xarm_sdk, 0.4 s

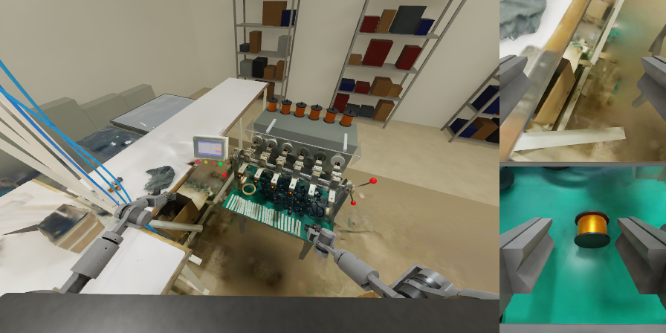R 596 -394 29, 65 -27 -71, -38 -93 0, 47. L 688 480 236, 73 1 -69, 0 -100 0, 74. Base. Camera 106 0 1036, 71 1 -70, 1 -100 0
right.set_servo_cartesian([596.5, -394.1, 28.6, 179.6, -44.9, -21.9])
right.set_gripper_position(534)
left.set_servo_cartesian([688.0, 479.9, 236.0, -179.6, -46.7, -0.1])
left.set_gripper_position(850)
base.move(0.0, 0.0, 0.0)

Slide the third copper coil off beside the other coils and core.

right.set_servo_cartesian([590.2, -391.8, 49.5, 179.7, -44.9, -22.0])
right.set_gripper_position(554)
left.set_servo_cartesian([687.9, 480.1, 236.0, -179.6, -46.7, -0.1])
